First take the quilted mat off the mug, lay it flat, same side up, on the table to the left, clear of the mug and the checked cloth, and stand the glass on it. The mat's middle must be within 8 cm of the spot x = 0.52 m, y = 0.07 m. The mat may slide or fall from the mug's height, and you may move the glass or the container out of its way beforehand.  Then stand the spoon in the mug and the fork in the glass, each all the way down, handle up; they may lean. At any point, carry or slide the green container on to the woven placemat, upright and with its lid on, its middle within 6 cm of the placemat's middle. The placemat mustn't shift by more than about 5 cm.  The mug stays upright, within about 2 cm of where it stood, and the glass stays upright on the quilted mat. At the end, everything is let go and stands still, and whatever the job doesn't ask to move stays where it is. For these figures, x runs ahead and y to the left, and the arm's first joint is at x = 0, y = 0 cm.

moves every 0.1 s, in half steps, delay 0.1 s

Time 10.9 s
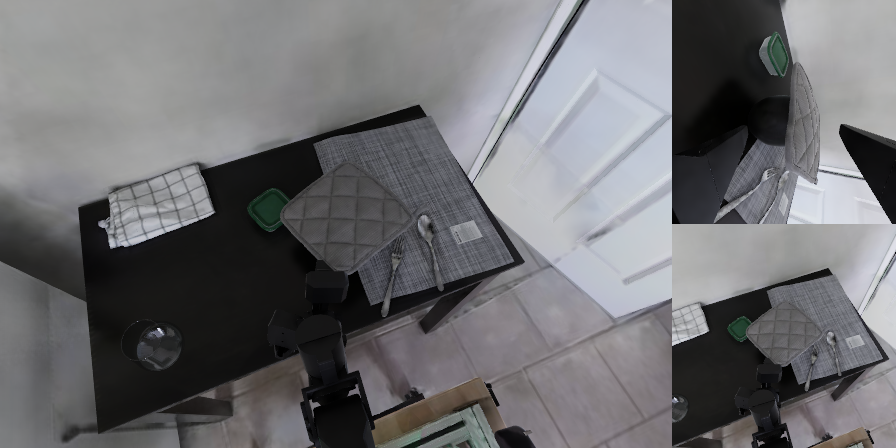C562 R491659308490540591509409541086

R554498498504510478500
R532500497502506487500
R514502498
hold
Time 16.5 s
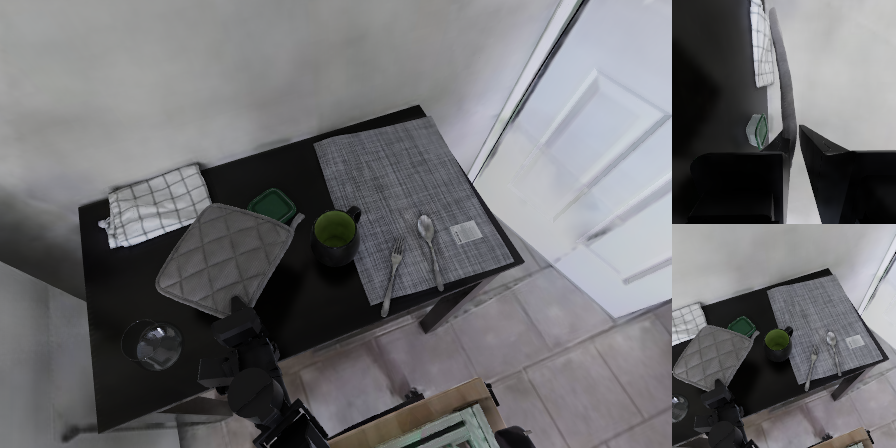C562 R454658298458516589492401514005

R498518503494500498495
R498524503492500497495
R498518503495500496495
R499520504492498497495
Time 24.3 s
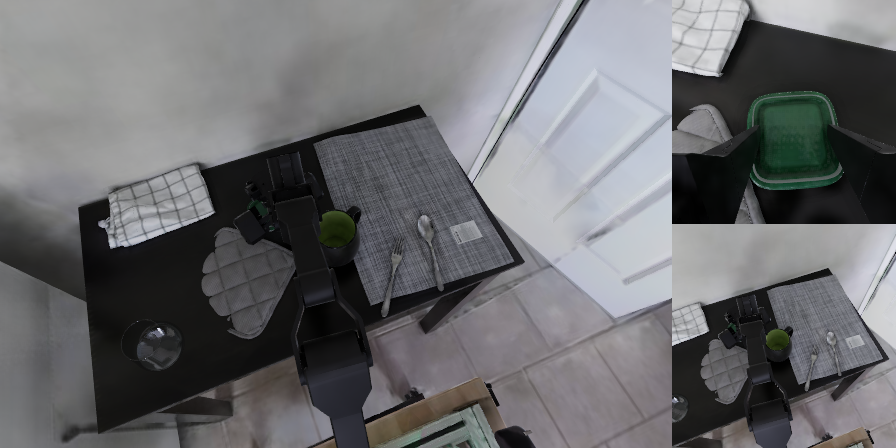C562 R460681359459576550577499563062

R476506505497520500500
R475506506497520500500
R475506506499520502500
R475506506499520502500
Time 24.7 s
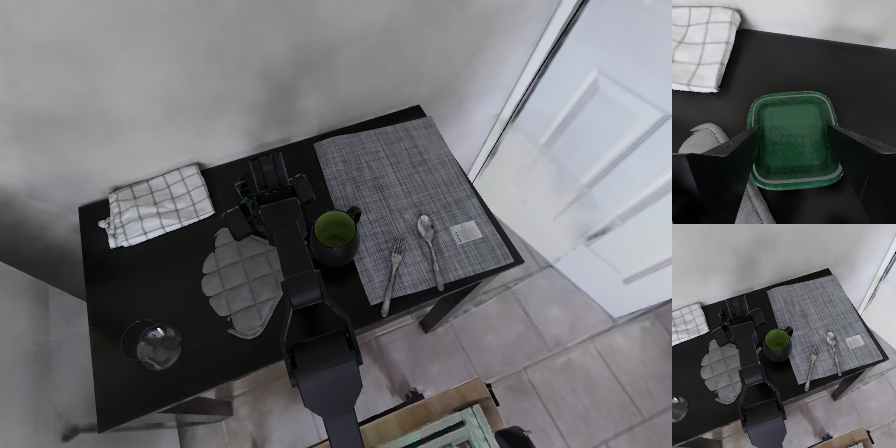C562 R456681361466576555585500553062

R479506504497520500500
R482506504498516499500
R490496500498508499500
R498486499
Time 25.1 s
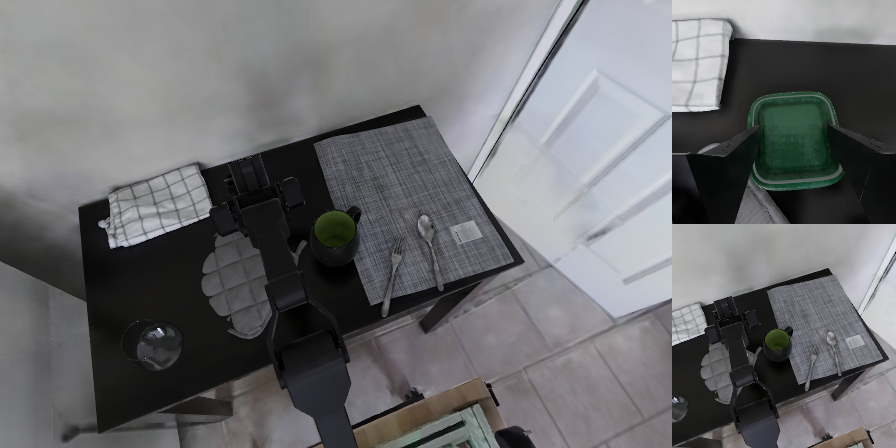C562 R451681362473576559590500543062

R502478497502502501500
R502472497504504501500
R503484490512512504507
R505498486516518505507
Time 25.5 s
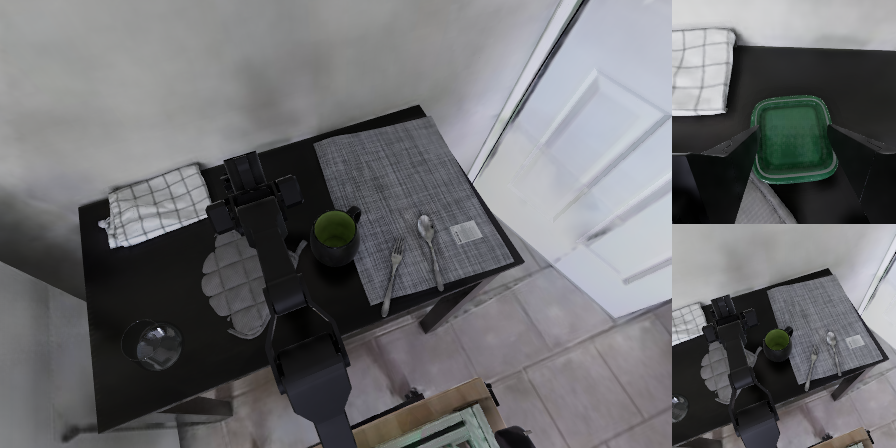C562 R451677361474575561591499541063

R505506484518518506500
R504504485516514505505
R504502488514514505505
R503502490512514504500
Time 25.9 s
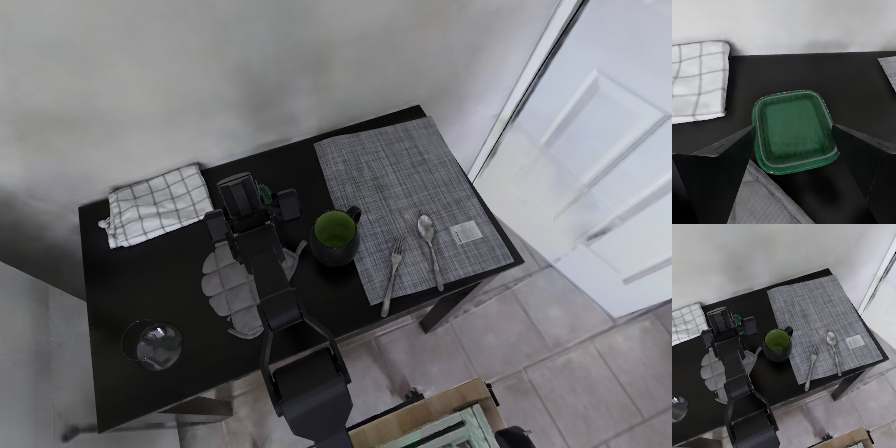C562 R452678357479567572595498530073

R503500490512512504500
R503500492509508502500
R503502492509506502506
R505500494509508502506
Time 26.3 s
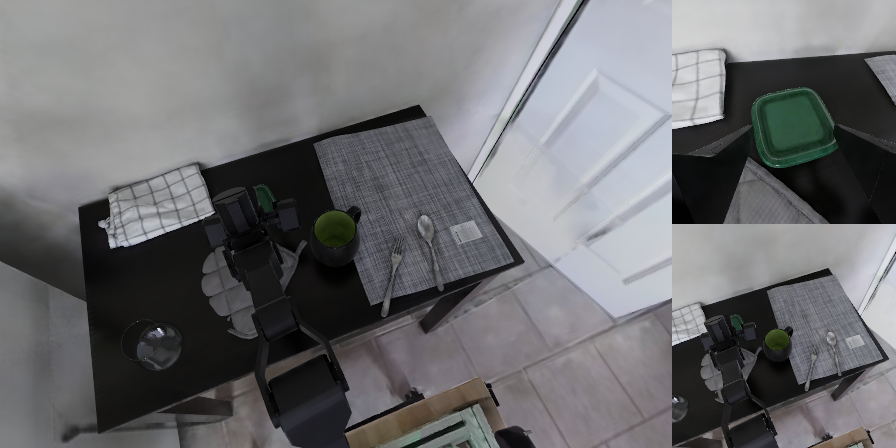C562 R452678355483561578597498524075

R502502491508508503500
R502502491508508503500
R502502494509510504500
R503502492510510503500
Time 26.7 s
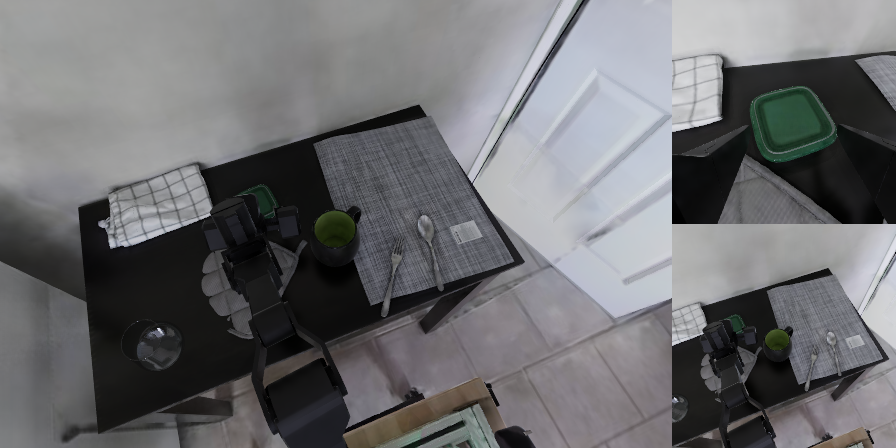C562 R453678354486556582598498518081

R502500494506506502500
R502502494504504501505
R504500495506508502505
R503502492509510502500
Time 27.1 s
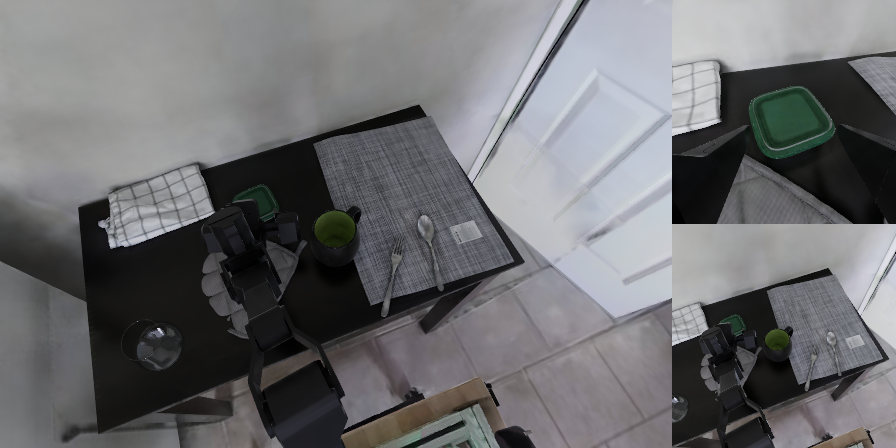C562 R453678353489551585599498514083

R502502491510508503500
R500502493508506503500
R502502497504504501500
hold
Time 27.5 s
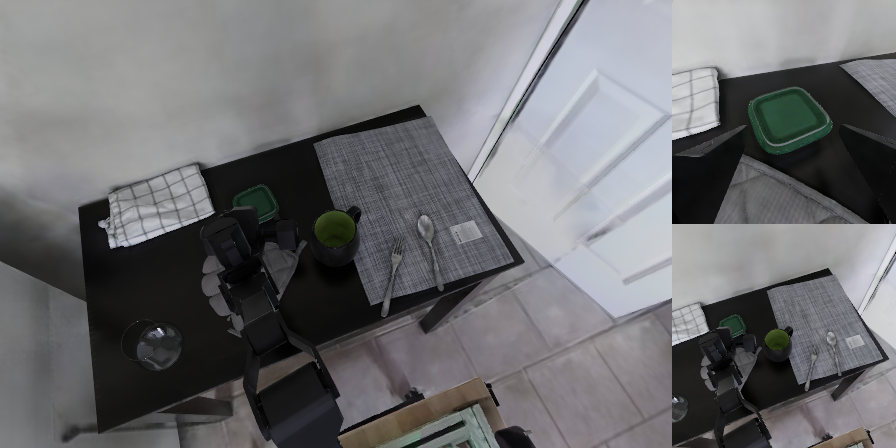C562 R453678351493546589600499509085

hold
hold
hold
R499512502500496500500
R499524504500492500500
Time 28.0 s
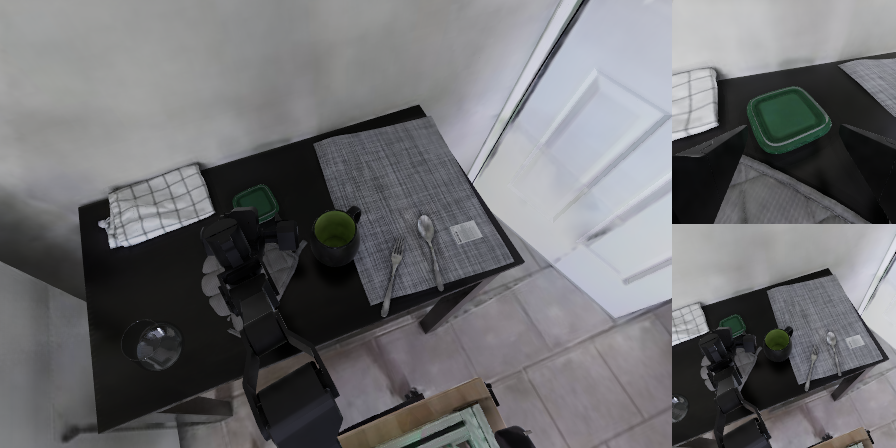C562 R454679351493545589600499508085

R500528510500492500500
R499526512
R498514509
R497512510
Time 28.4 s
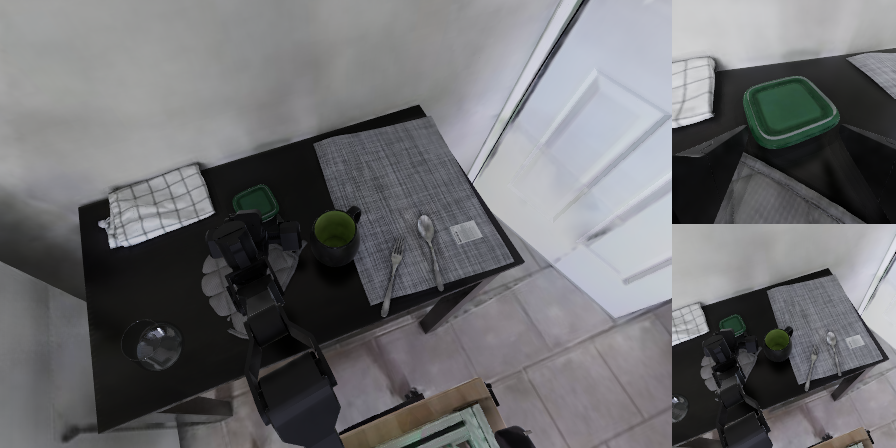C562 R454684353490546588599500512085

R498514513
R498514513
R498516513
R498512513
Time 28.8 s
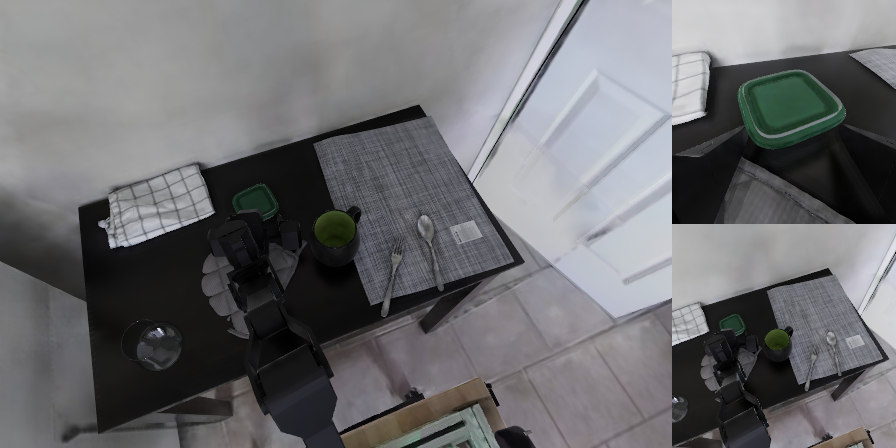C562 R453687355490546588599500512085

R498510513
R498504509
R496502509
R499502512
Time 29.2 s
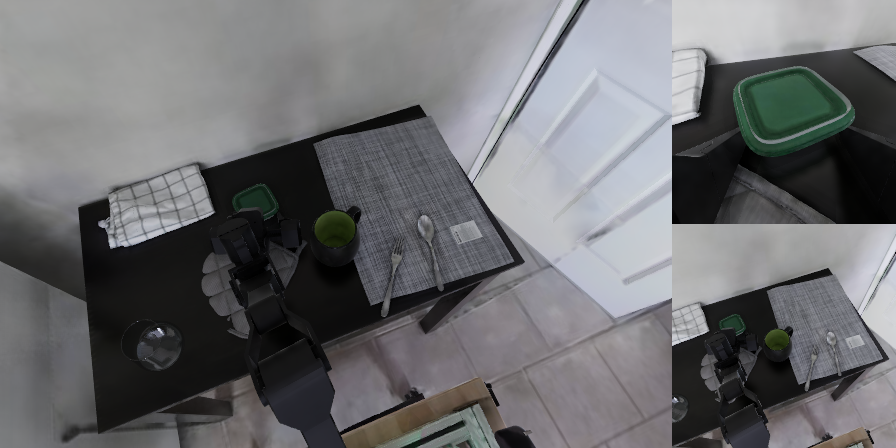C562 R453689357489546588599500512085

R499504512
R498502509
R499498504500498500495
R499498502500498500495
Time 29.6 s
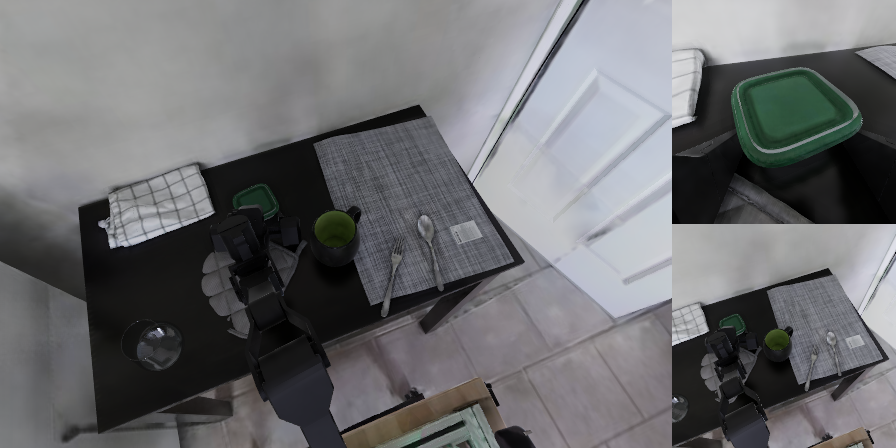C562 R453689359490546588599500512084

R500500500500500500493
R500500500500500500493
R500500500500500500495
R498498499500500500493
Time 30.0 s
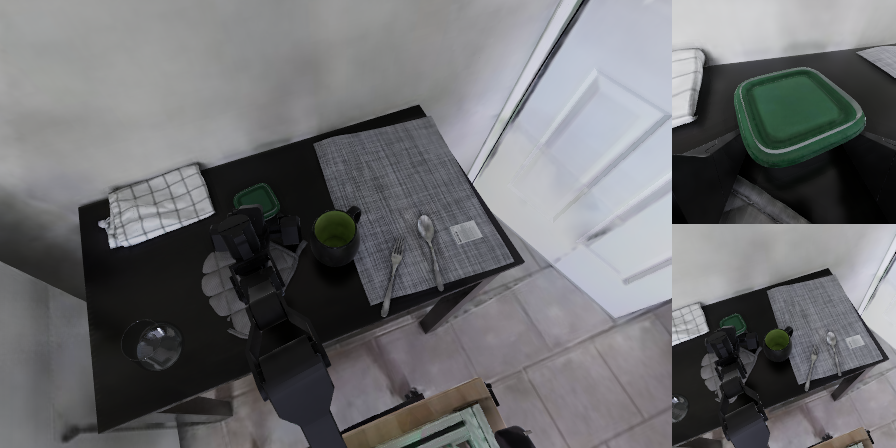C562 R453689359489546588599500513080

R498500499500500500495
R500500500500500500495
R500488500500500500506
R500478500
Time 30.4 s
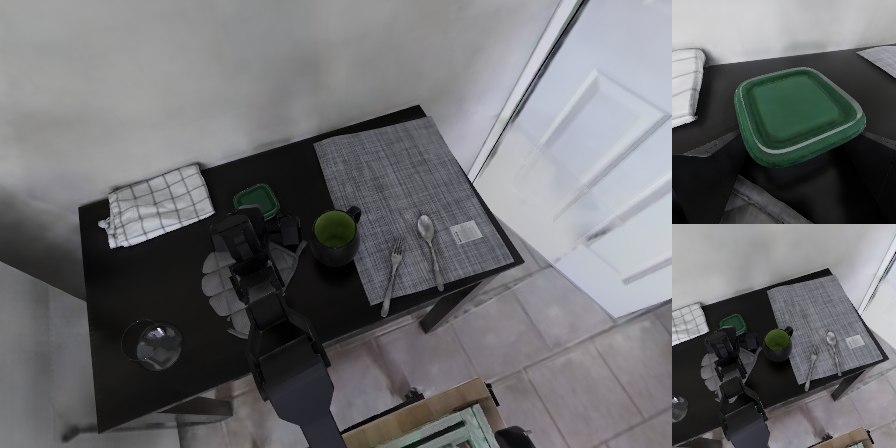C562 R453689359489546588599500513079

R500474500
R500474500
R500484500
R499494502
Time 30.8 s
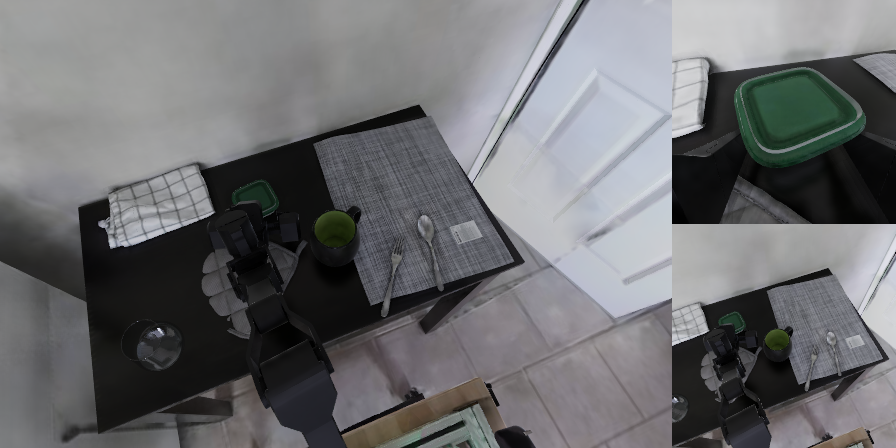C562 R453685358489546588599500513079

hold
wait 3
R501494508
R504476531498504506500
R512458554494506511500
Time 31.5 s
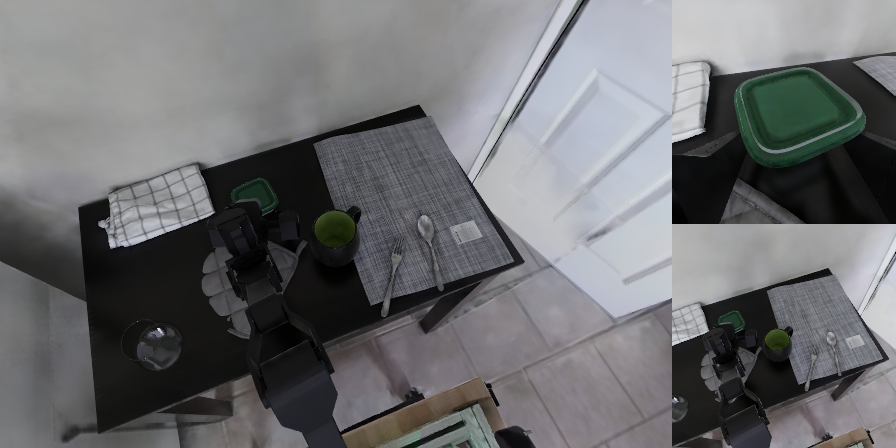C562 R452684360489546588599500512079

R519440567492508514500
R525436564492510514500
R524440551493510512500
R519462532494506508500
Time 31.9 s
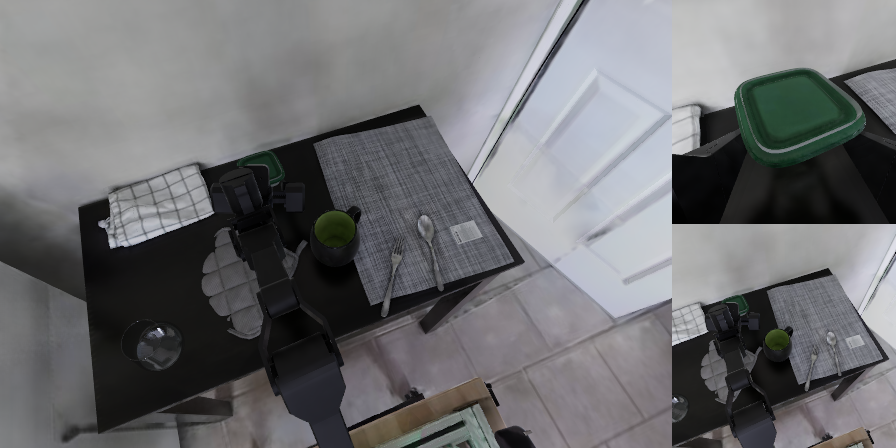C562 R457673372491549586599509506079

R508484513
hold
hold
hold
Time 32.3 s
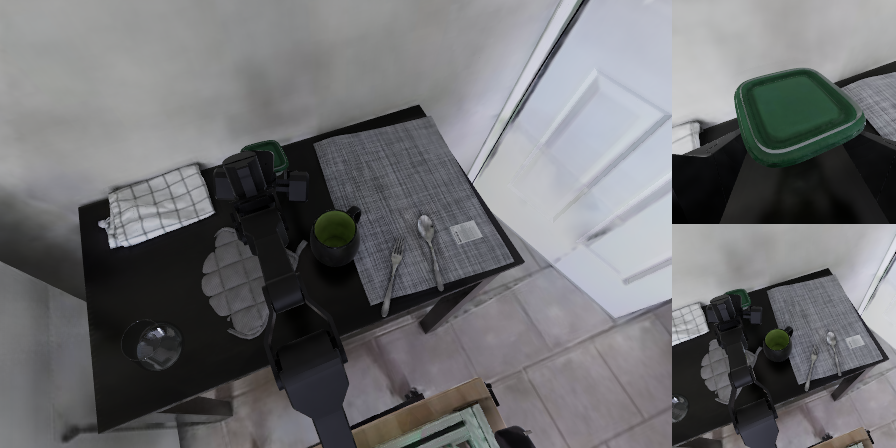C562 R458670375491551585599512504079

hold
R518502506
R560504523499500494500
R623506546500498490500
R678506556501498486500
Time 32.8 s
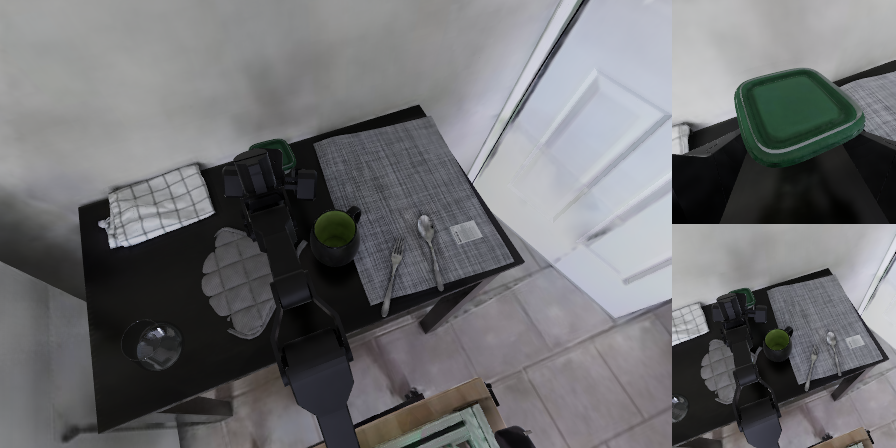C562 R466670378491552585599510504079

R713506550502496484500
R730504538503496482500
R727502518505494484500
R706498503506496485500
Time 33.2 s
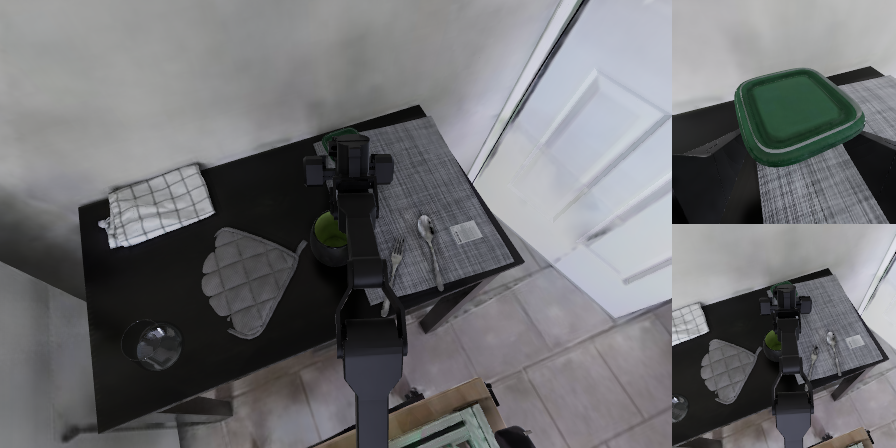C562 R508672386495552585600501506079

R662498492504496488500
R597498491503498492500
R535496496
hold
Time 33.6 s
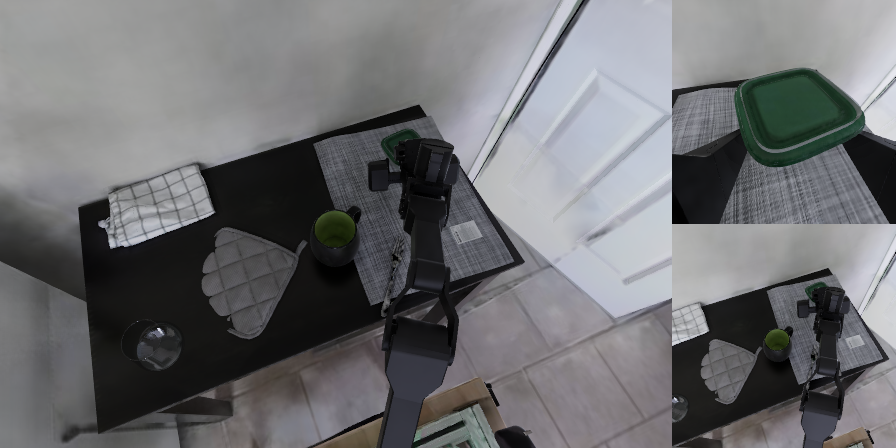C562 R537672385496550587600494508079

R497498500
R500498500
hold
hold
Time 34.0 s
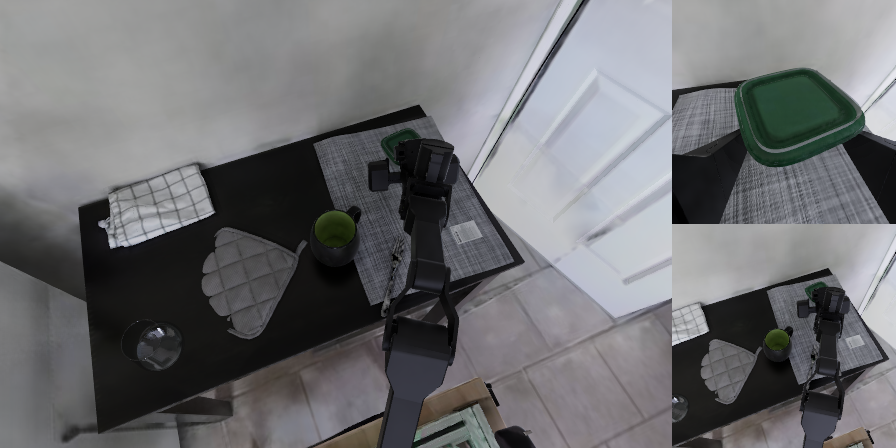C562 R536672385496550587599494508079

hold
R513536480493494500500
R530596440481482506500
R535612424480480507500
R519566454488490506500
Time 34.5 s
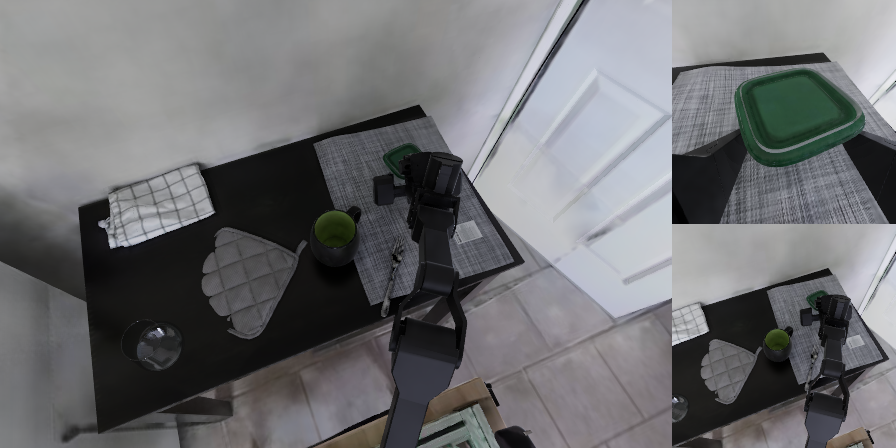C562 R540683378489556582599498515079

R502514491
R495494504
hold
hold
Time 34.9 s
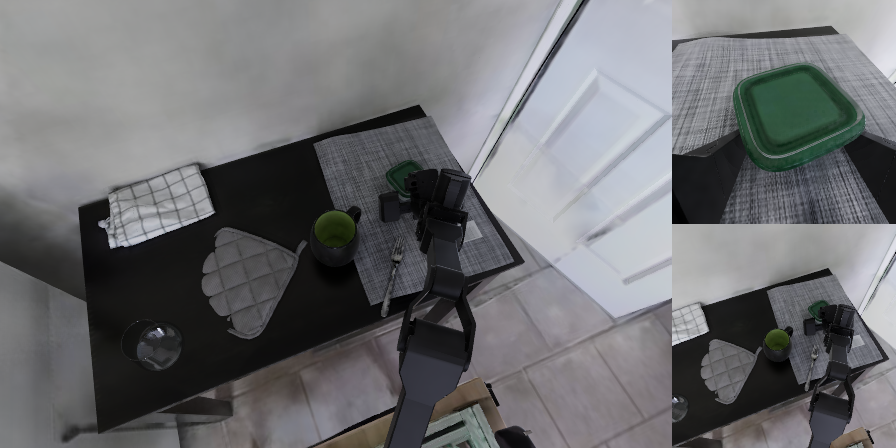C562 R541688374485558580598500518079

R500500500500500500514
R500498500500498500507
R500498500500500500505
hold
hold
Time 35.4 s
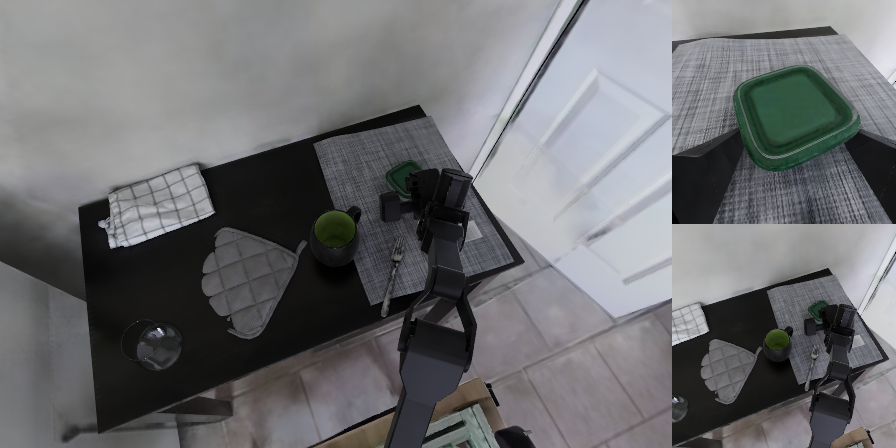C562 R541687374485558580598500518086

hold
R500506493
R502510487
R504502481
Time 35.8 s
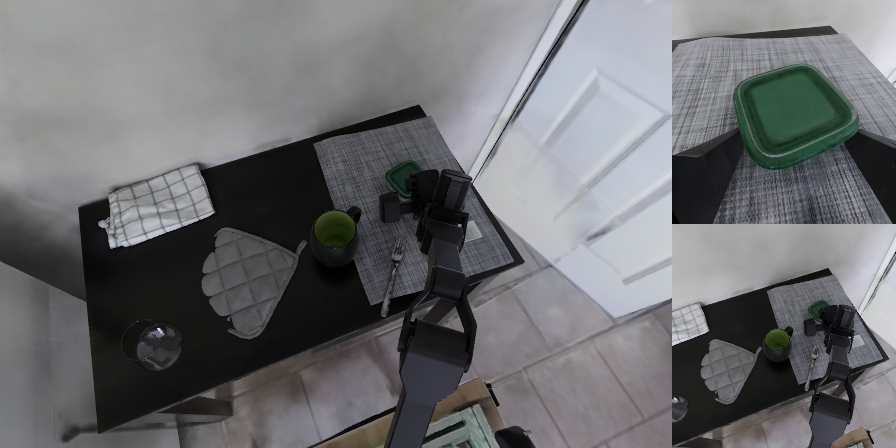C562 R541688373485558580598500518086

R504490478
R502490487
R501486488
R502484484
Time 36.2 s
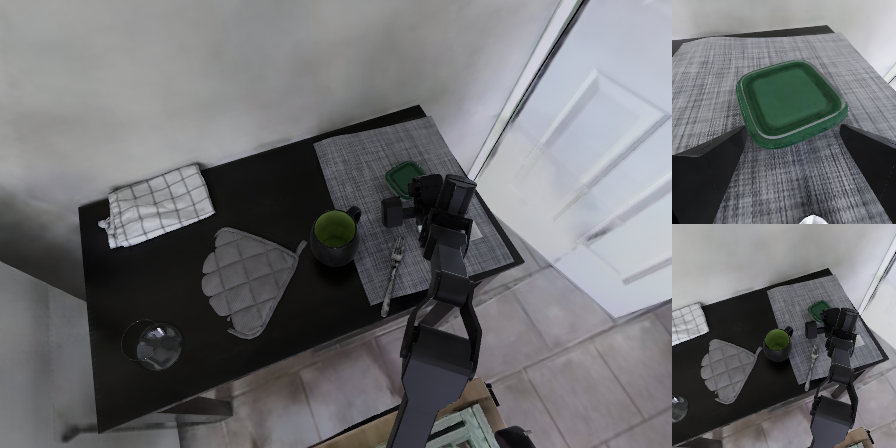C562 R542687370486558580598500518086

R502484487
R504484488
R502484484
R500486490
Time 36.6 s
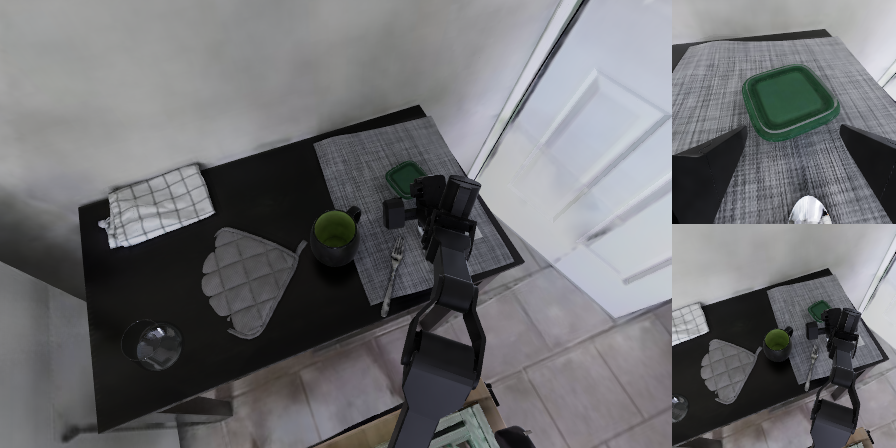C562 R542683368485558580598500518086

R500486493
R500484493
R502488494
hold
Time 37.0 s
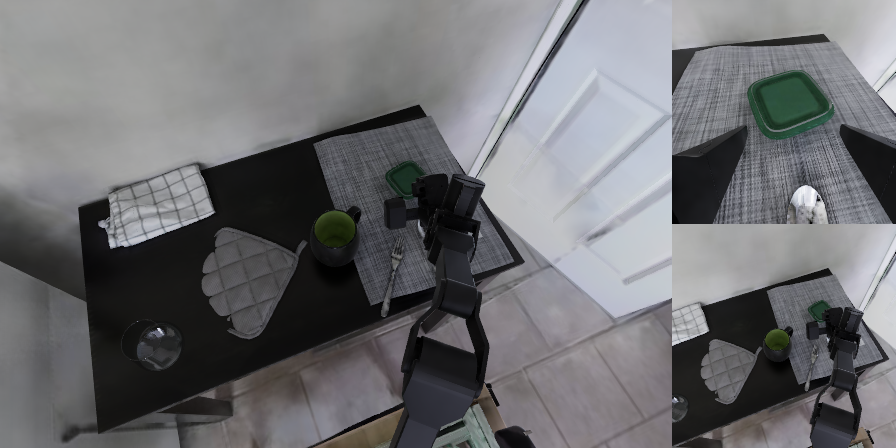C562 R542680366485558580598500518086

hold
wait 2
R477478498496504502500
R434426485488514503500
R400386467484524505500
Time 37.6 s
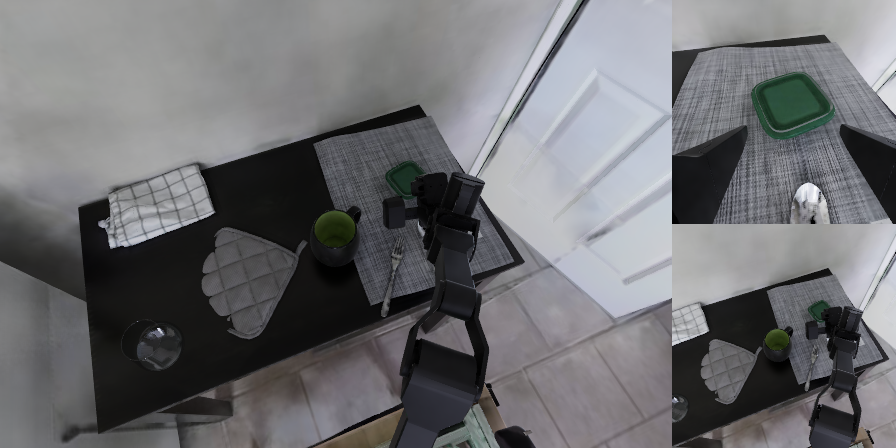C562 R539676365487560579599501516086

R416398462486522505500
R461452478493512502500
R498494493
R504504501
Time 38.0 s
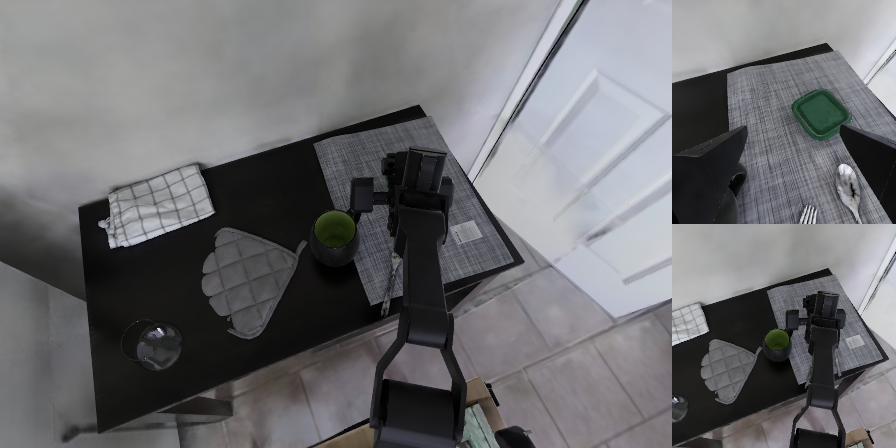C562 R526660360494565576600503505086

hold
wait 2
R488500499500498500500
R455498493500492500500
R410494487500484500500
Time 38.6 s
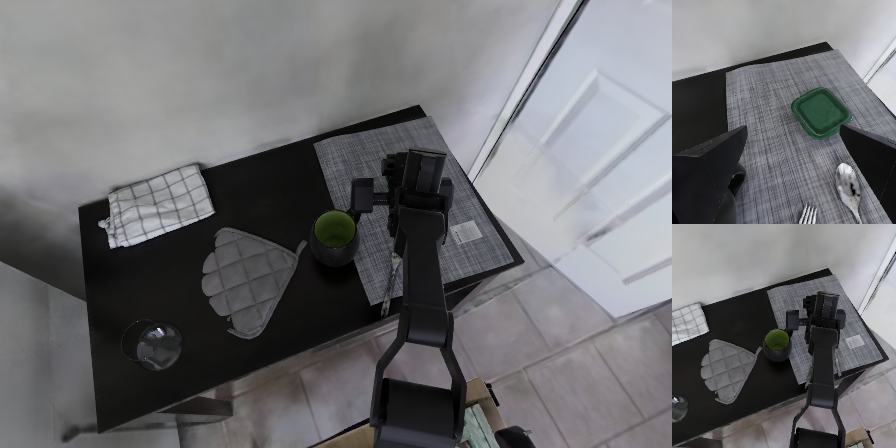C562 R525661360494565575600503505086

R368492478500478500500
R336492462498472499500
R312492441498468499500
R297492417498462499500
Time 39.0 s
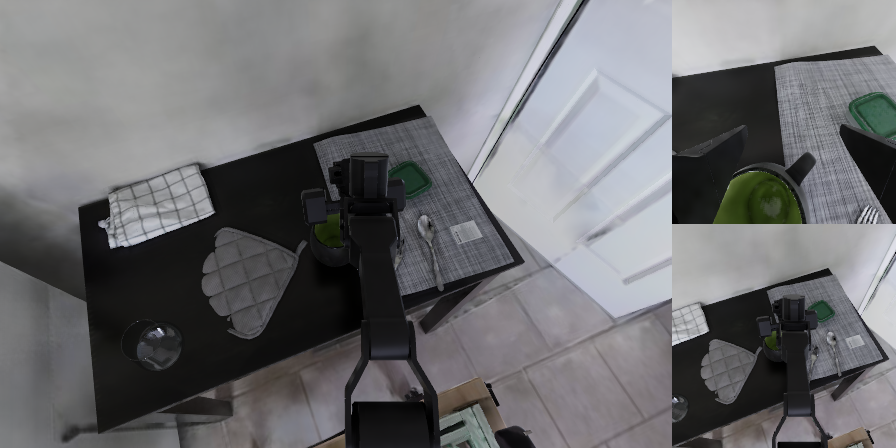C562 R502660356484566574598503519086

R294492395498460499500
R301494372501458498500
R312498354501456498500
R335500343500456497500
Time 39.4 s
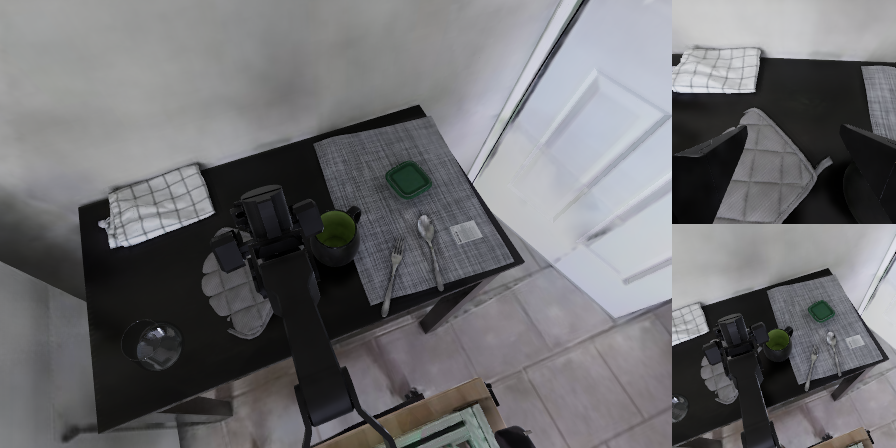C562 R457658332463566565587501549086

R360502337498458499500
R386502336500462500500
R411506345501466498500
R434506365501470498500
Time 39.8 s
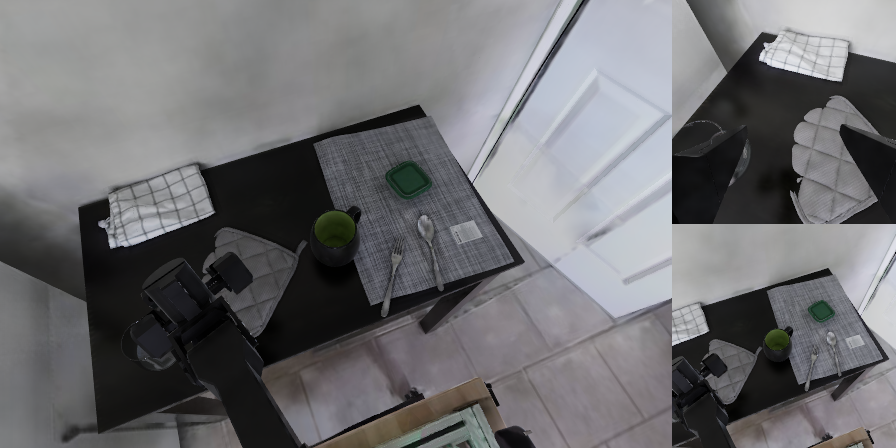C562 R430658300446567551569500572086

R453504389500474500500
R470504417500480500500
R485502451500490500500
R494500481
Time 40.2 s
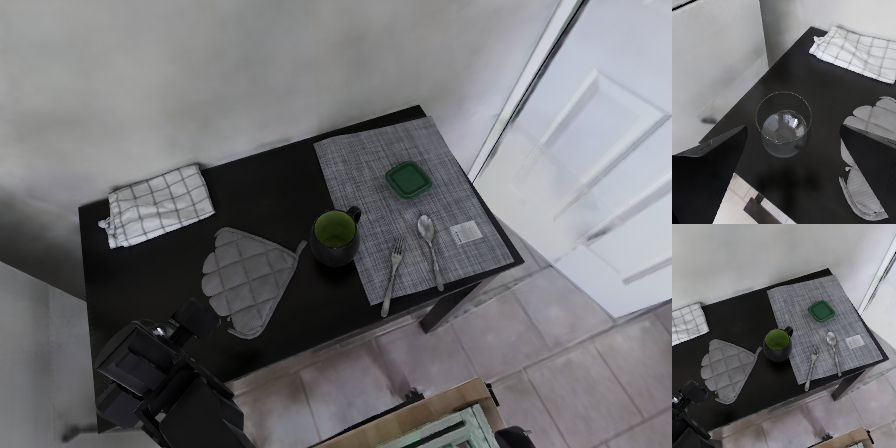C562 R421659280439567542557500582086

hold
hold
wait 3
R495508504
R492516507
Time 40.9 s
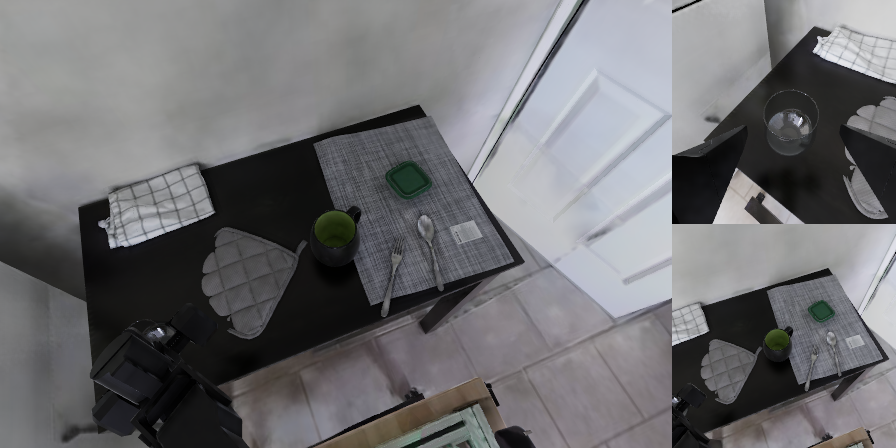C562 R420659279439567542556500583086

R488522509
R487522508
R486524509
R486522509
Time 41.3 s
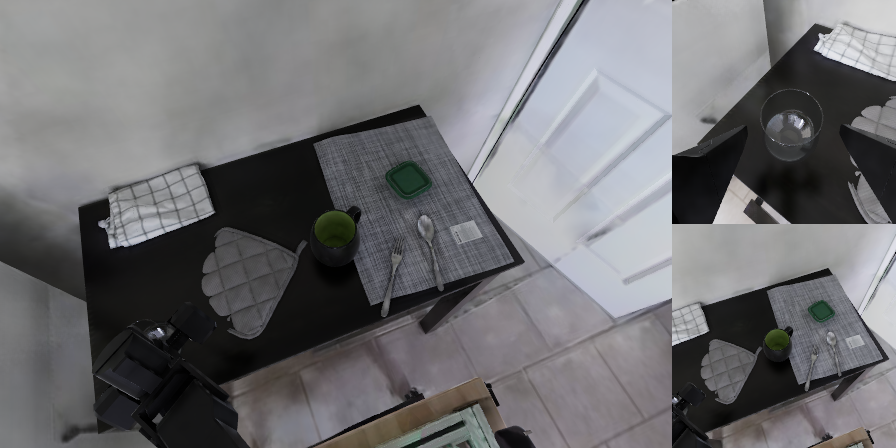C562 R418662280439567542556500583086

R487520510
R486518509
R491512506
R491510506
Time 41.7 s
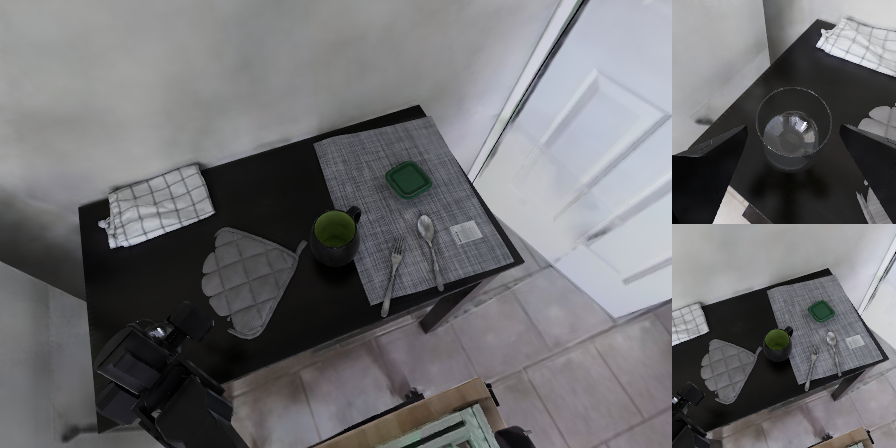C562 R416667282439567542556500583086

R491512508
R490514507
R490510507
R491510506
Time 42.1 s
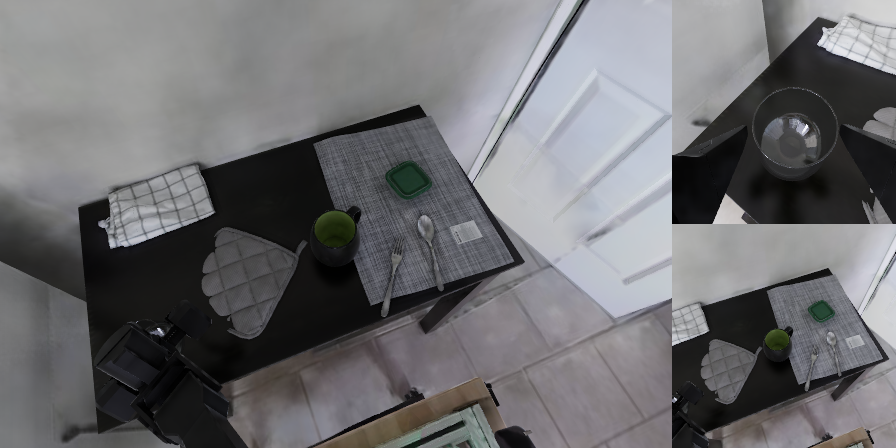C562 R414669283439567542556500583086

R494508505
R496506502500498500495
R499502502500500500495
R499500502500500500492
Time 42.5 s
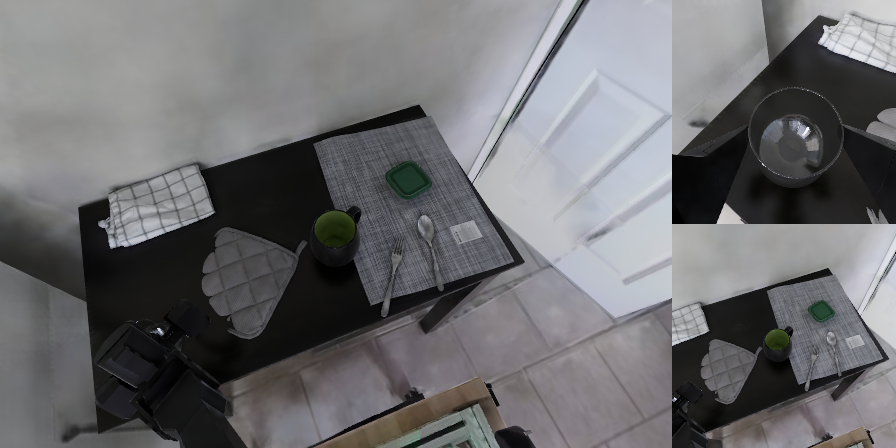C562 R413671284439567542557500582081

R497498500500500500492
R499500502500500500492
R500500500500500500492
R500500500500500500495
